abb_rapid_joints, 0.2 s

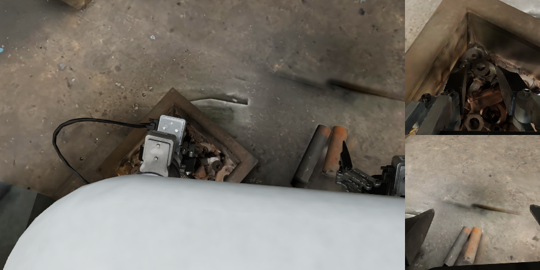R joints -114 73 29 123 12 -13 3, 306 -219 248, 82 10 -56, 13 -99 1, 101. L joints 84 -79 -3 -94 -21 31 -24, 328 88 54, 57 -7 -82, -11 -99 1, 32. Camera 83 19 1197, 21 2 -98, 9 -100 0
T_ROB_R: MoveAbsJ [-114.1,72.8,28.7,122.8,11.9,-13.2,2.8], vmax, fine, tool0;
T_ROB_R: g_MoveTo 101.4;
T_ROB_L: MoveAbsJ [84.0,-79.1,-3.4,-93.7,-20.8,30.5,-24.4], vmax, fine, tool0;
T_ROB_L: g_MoveTo 32.2;

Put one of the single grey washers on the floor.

T_ROB_L: MoveAbsJ [82.7,-77.3,-1.1,-92.7,-22.9,28.9,-26.0], vmax, fine, tool0;
T_ROB_L: g_MoveTo 11.9;
